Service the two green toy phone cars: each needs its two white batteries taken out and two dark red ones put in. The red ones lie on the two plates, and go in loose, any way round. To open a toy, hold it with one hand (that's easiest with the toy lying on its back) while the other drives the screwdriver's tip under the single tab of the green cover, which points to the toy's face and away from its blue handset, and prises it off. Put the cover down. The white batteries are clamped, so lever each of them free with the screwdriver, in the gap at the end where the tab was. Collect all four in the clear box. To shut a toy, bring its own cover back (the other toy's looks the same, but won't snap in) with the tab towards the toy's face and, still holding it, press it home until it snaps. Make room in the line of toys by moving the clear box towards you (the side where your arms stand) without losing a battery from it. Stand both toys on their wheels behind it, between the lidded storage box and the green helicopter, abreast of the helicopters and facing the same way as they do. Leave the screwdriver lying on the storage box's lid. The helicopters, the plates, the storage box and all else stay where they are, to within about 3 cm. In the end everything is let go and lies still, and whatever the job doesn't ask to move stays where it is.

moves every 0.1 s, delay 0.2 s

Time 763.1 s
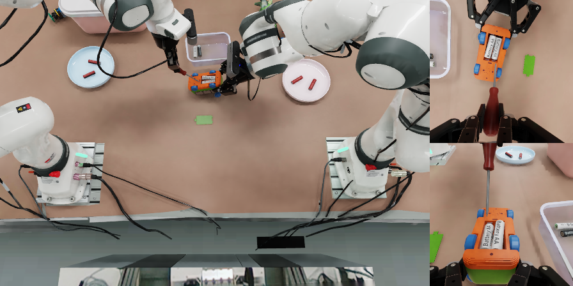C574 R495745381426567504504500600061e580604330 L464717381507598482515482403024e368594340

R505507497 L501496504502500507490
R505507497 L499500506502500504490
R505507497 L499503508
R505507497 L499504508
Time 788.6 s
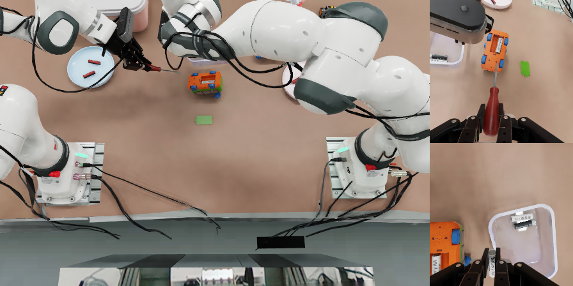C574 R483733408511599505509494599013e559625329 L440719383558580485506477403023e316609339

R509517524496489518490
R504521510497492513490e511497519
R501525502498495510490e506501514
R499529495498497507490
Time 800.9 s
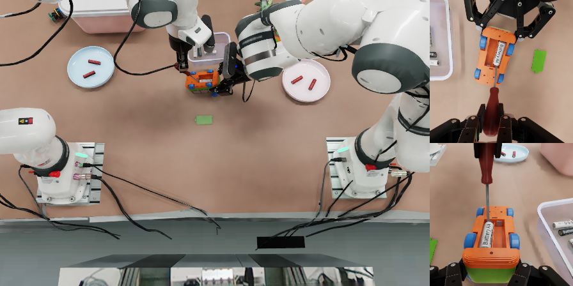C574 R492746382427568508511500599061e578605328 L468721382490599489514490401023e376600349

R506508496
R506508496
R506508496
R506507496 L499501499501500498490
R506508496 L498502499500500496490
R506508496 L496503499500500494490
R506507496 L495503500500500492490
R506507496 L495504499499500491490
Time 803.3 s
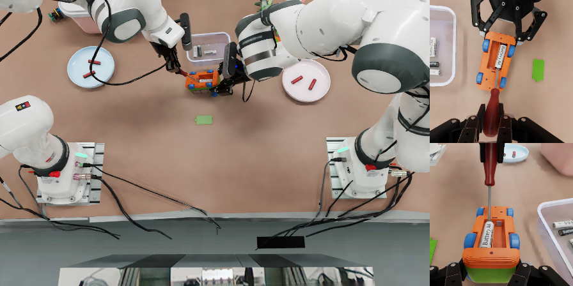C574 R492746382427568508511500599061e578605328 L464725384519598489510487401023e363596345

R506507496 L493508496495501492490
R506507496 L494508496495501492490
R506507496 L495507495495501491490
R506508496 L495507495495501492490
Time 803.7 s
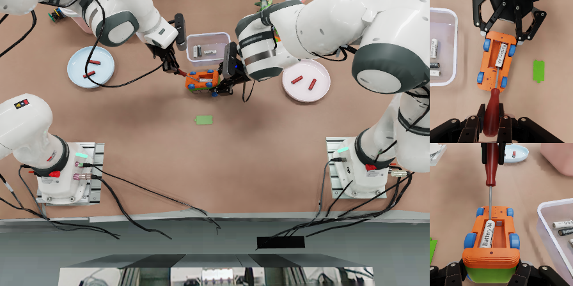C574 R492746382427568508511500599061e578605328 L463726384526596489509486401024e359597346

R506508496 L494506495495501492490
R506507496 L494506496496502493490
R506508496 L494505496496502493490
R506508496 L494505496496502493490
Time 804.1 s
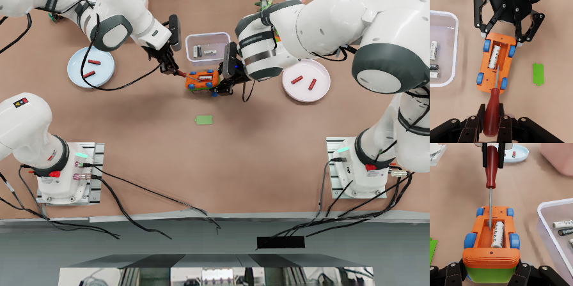C574 R492746382427568508511500599061e578605328 L462728384534593488509484402024e355599349

R506508496 L495504497496502493490
R506508496 L496503497497503495490
R506508496 L497502497497503497490
R506508496 L497501497497503498490
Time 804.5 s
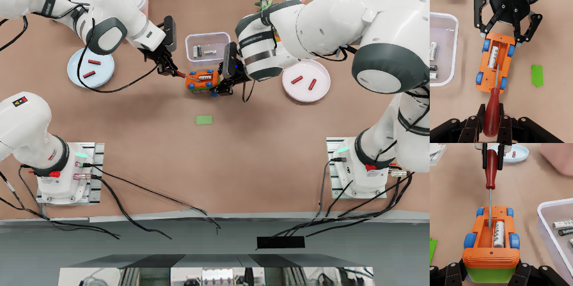C574 R492746382427568508511500599061e578605328 L461729384539591487508483402024e351600351

R506508496 L498500498498502499490
R506508496 L498500499
R506508496 L498500499
R506508496 L498500499
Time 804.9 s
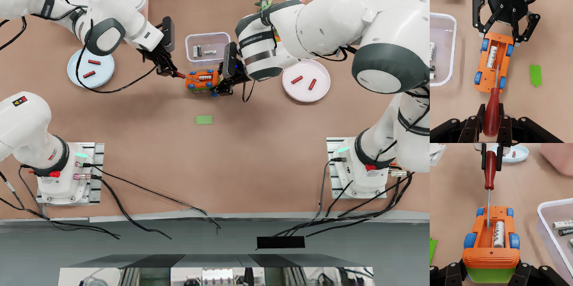C574 R492746382427568508511500599061e578605328 L461730383541590486507482402024e350602352

R506508496
R506508496
R506507496
R506507496
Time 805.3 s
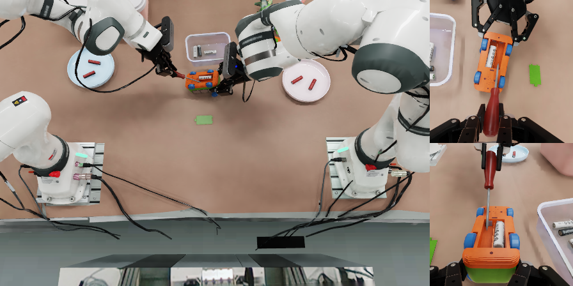C574 R492746382427568508511500599061e578605328 L460730383542590485506481402024e349602353

R506508496
R506508496
R506507496
R506508496
R506507496 L499497501500500502490
R506507496 L499496501501500503490
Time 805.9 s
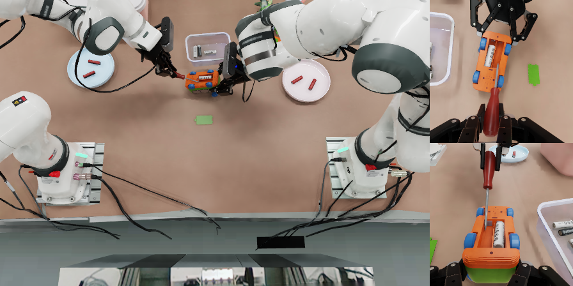C574 R492746382427568508511500599061e578605328 L460730383541590484506480402023e348603353

R506507496 L498494502501500505490
R506508496 L497493503502499505490
R506507496 L497492503502499507490
R506507496 L496493503503498508490
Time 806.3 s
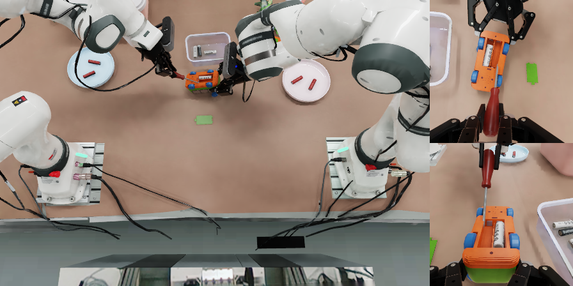C574 R492746382427568508511500599061e578605328 L460729382540590483504479402023e348602353

R506508496 L496492504503497511490
R506508496 L496491504504497512490
R506507496 L497490505505497514490
R506507496 L497489506506497514490
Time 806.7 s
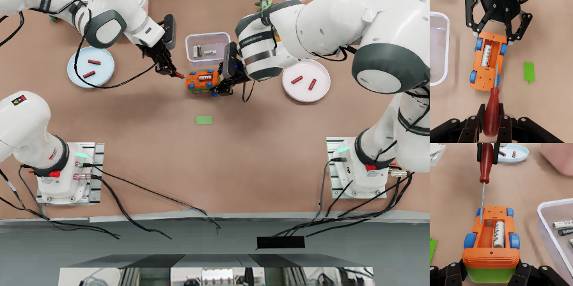C574 R492746382427568508511500599061e578605328 L460726382536592481504478403023e349601351

R506507496 L499488506506497516490
R506507496 L501487506506497517490
R506508496 L505485506506497520490
R506508496 L509482506507496521490
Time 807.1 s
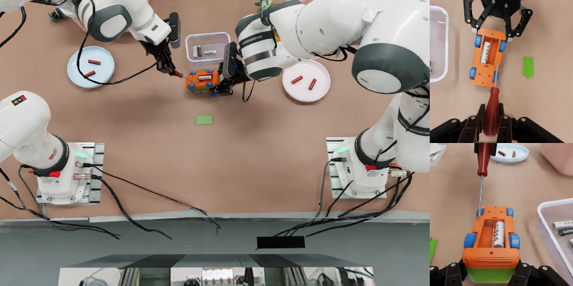C574 R492746382427568508511500599061e578605328 L459723381525595482506480402023e353598347

R506507496 L511482507507496519490
R506507496 L511482508508496517490
R506508496 L509484509507497514490
R506507496 L506486510506497513490
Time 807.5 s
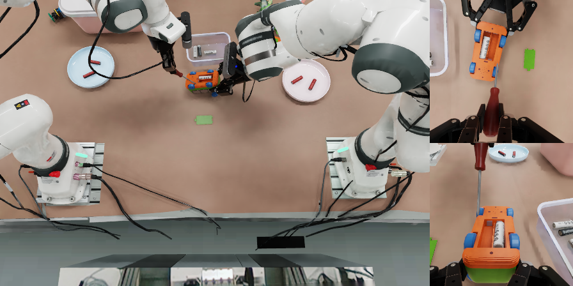C574 R492746382427568508511500599061e578605328 L461719381507598483509483402023e363596344

R506507496 L505488511506497511490
R506507496 L505489510505497509490
R506507496 L505491508504498506490
R506507496 L505493505503498503490
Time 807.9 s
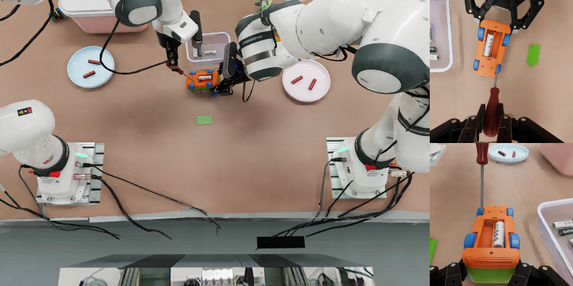C574 R492746382427568508511500599061e578605328 L462716382494599487512487402023e370595342

R506507496 L505496503502498501490
R506507496 L504497503502498500490
R506507496 L504498502502498500490
R506507496 L505498502
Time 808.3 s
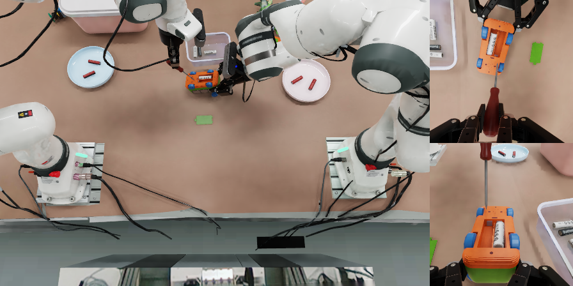C574 R492746382427568508511500599061e578605328 L462715383491599488512489401023e372596343

R506507496 L505498501
R506507496 L504498501
R506507496 L502499501
R506507496 L500499502
R506507496 L499500502
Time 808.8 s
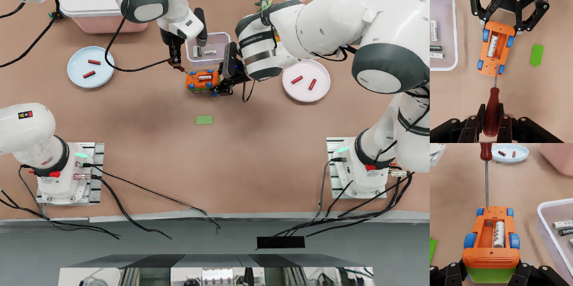C574 R492746382427568508511500599061e578605328 L464714383491599488514490401023e372596343

R506507496 L498500502
R506507496 L499500502
R506507496
R506507496
R506507496
R506507496
R506507496
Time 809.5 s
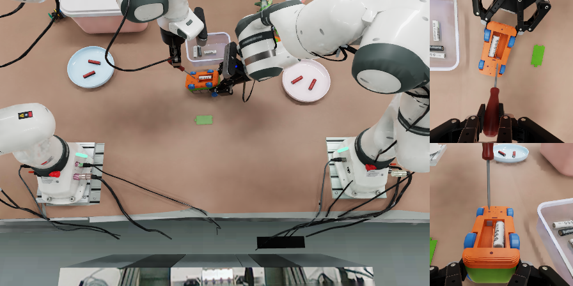C574 R492746382427568508511500599061e578605328 L463714383491599489514490401023e373596342

R506507496
R506507496
R506507496
R506507496 L499492499
R506507496 L498483500
R506507496 L490477507500500497490
R506507496 L483473512500500495490
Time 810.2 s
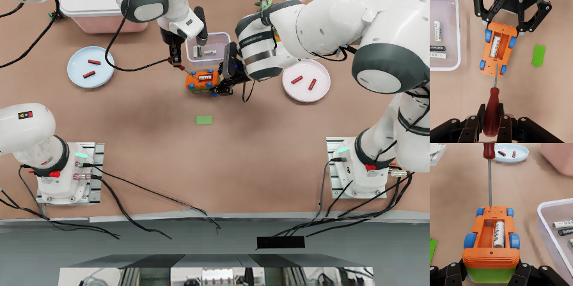C574 R492746382427568508511500599061e578605328 L464714384491599490514491401023e373595341

R506499496496502500490 L474478519500500494490
R506499496496502500490 L471491519501500495490
R506490496494505501490 L465501524502500494490
R506473496488510504490 L456504533502501489490
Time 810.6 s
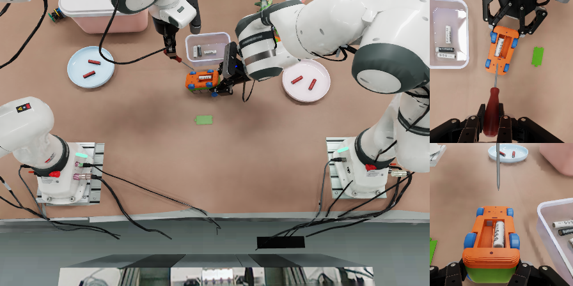C574 R492745382427568508511500599061e578605328 L460706388497599490514491401023e370592334

R505457496483514508490 L448501543501501483490
R505448500480518511490 L442496553501501477490
R505439504479519513490 L443489553500502471490
R505442510478521516490 L446485551499503468490
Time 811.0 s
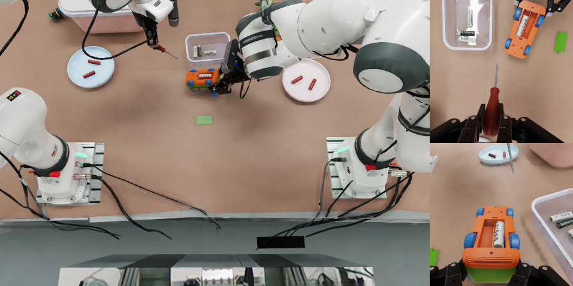C574 R492744382426567509523513597061e579604329 L444710401499600498514498401023e363591330

R505448515477522517490 L449482550500503467490
R504456519474524519490 L450483552501503467490e389548517
R502462523473526519490 L450484554502503468490e397555514
R501464525472528520490 L450484556503503469490
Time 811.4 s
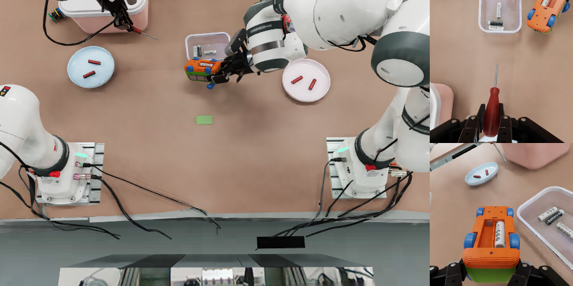C574 R492734386421561511541537583061e585601329 L421710419520598500513497401023e340596335

R499464526472529520490 L450482560504502469490
R498465526471529520490 L450480562504502470490
R498466526471528520490 L450481562504502472490
R497467525474526519490 L456482555503502474490
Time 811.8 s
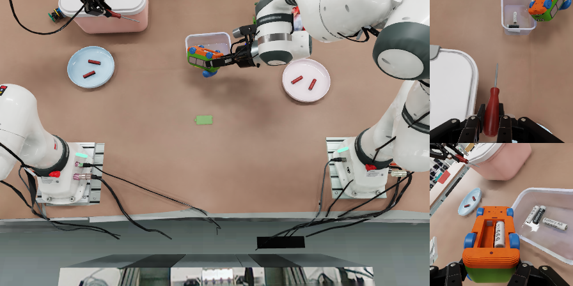C574 R492729395417552519553566554061e587600332 L401711436543590503511498401023e317608337

R497467525476525518490 L462483549503502476490
R496472522479521515490 L473487539502502480490
R495477518481518514490 L482492531501502483490
R494488513482515512490 L492498522500502486490
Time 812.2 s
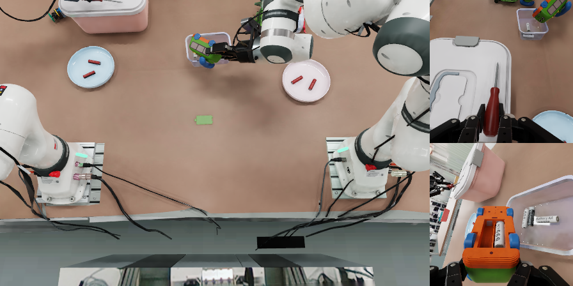C574 R492726402416546528551584518061e588600333 L384710451559581506510500401023e304622340

R494499510482514512490 L498502515500502489490
R493505508483512511490 L502504510500502491490
R493506507484510510490 L504506506500502492490
R493503507484509510490 L503505505500502493490
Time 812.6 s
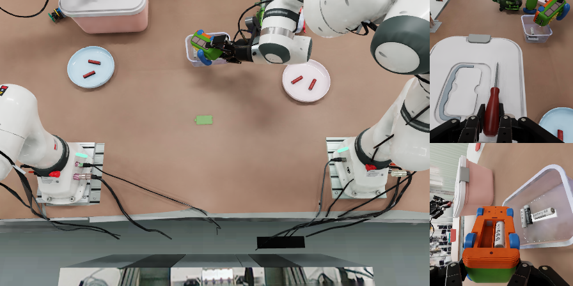C574 R491726405416544532544590492061e587601334 L379713457565576507510500401023e299631342

R493498508485509510490 L503505505501501494490
R493493508486510510490 L503502505501501494490
R493489509486510510490 L503499505501501494490
R493486508486509509490 L503498505501501495526
